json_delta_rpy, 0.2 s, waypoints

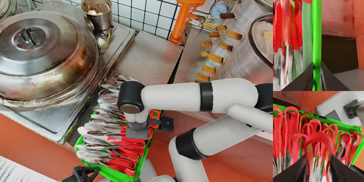R 259 -97 171, -8 -16 -98, -85 53 -2, 34. L 224 102 -9, 9 -90 -43, -31 39 -87, 10. Base. Camera 125 28 764, 42 -27 -87, -43 -90 7

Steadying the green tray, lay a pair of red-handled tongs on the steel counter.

{"right": {"position": {"x": 6.0, "y": -1.8, "z": 13.1}, "rotation": {"roll": 0.1, "pitch": -0.9, "yaw": -0.3}, "grip": 0.00}, "left": {"position": {"x": 0.0, "y": 0.2, "z": 0.1}, "rotation": {"roll": -0.1, "pitch": 0.0, "yaw": 0.0}, "grip": 0.00}}
